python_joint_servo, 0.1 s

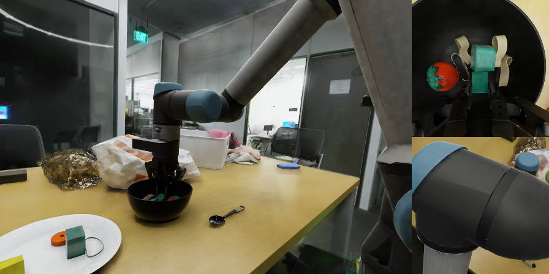R joints -180 -69 115 -137 -90 -102, 524 133 43, 0 0 -100, 98 20 0, 22. Camera 95 492 276, 62 -77 -12, -77 -63 7
arm.servo_j([-3.144, -1.196, 2.011, -2.384, -1.570, -1.778])
arm.gripper.move(0.022)

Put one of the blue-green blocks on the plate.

arm.servo_j([-3.144, -1.220, 2.003, -2.354, -1.570, -1.772])
arm.gripper.move(0.000)
